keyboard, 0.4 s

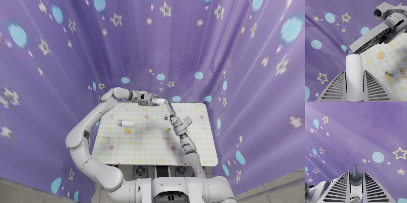R 85 904 699, -39 -33 86, 39 79 48, 31. L 18 916 723, 75 60 27, -14 54 -83, 44. Camera 1255, -2 78 62, 100 3 0

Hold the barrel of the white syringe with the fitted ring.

R> s1 z25 L> d1 s1 x44
